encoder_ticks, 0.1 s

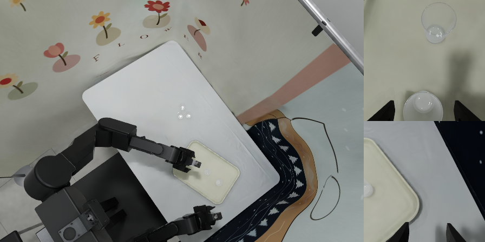R joints -1 0 -5 -116 7 -13 75, 396 -281 95, 65 -24 -72, -35 -94 0, 35. L joints 36 -14 -57 88 37 -2 -65, 443 -43 44, 30 -44 -84, -83 -56 0, 57. Camera 389 -47 1421, 10 14 -99, 81 -59 0
2031,2049,1986,725,2128,1897,2897,35,2458,1890,1403,3044,2471,2023,1310,57

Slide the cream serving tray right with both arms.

1986,2017,1997,777,2187,1868,2950,36,2460,1874,1416,3103,2482,2032,1277,60
